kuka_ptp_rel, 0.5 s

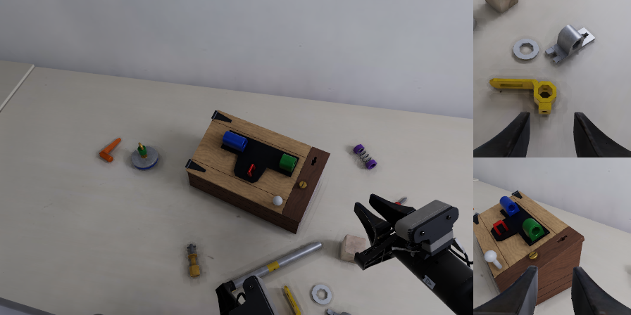R joints -17 92 -23 -65 -63 25, 335 -217 175, 75 62 -24, 64 -77 0, 25. L joints -77 105 -44 -56 -16 37, 139 -96 76, 37 -61 -70, -82 -56 5, 34. Camera 9 -63 697, 59 12 -80, 20 -98 0

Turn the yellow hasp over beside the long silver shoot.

R: GRIP(24.4)
L: PTP_REL {A1 0.65, A2 4.04, A3 -0.47, A4 7.88, A5 -1.75, A6 -7.99}
L: GRIP(34.6)
